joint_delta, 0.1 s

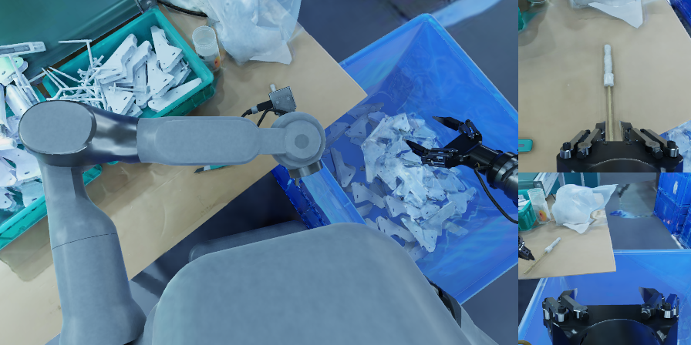R joints -132 53 108 124 51 -34 -52, 294 -433 131, 75 33 -58, 39 -92 -3, 88. L joints 148 87 -115 -105 -160 -19 -81, 389 -169 38, 38 -14 -91, 5 -98 17, 19. Camera 109 -25 857, 23 -6 -97, -23 -97 0

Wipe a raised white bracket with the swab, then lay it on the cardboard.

L522502512516520508509499
